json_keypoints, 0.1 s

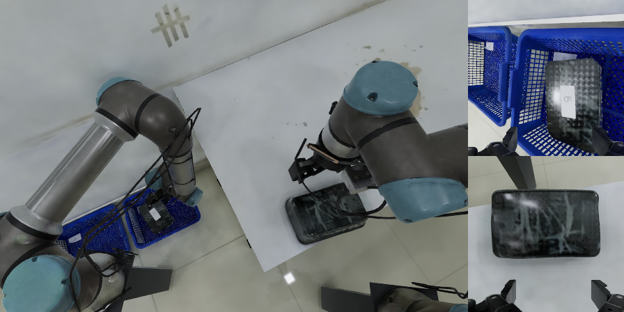R 294 -138 87, 0 0 -100, -38 93 0, 88. L 313 446 -554, -49 42 -76, 51 -56 -65, 87. Camera 71 14 657, 40 7 -91, 11 -99 -3
{"right": {"points": [294.0, -138.0, 207.2, 314.0, -187.7, 87.1, 273.5, -88.0, 87.3]}, "left": {"points": [372.0, 395.6, -463.1, 340.4, 416.2, -589.0, 285.4, 476.5, -519.8]}}

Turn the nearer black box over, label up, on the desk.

{"right": {"points": [293.6, -136.3, 200.5, 313.8, -186.3, 80.5, 273.0, -86.7, 80.5]}, "left": {"points": [371.9, 395.5, -463.1, 340.5, 416.0, -589.1, 285.3, 476.6, -519.8]}}
